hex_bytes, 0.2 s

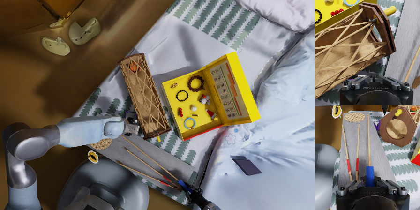R 132 1348 -343, -58 68 45, 61 -1 79, 18. L -113 1348 -46, 25 97 -5, -21 1 -98, 0. Camera 1460, 0 100 5, 100 0 0

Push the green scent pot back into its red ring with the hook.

8398988B284A82B7DCFFB800800800800800800FFF
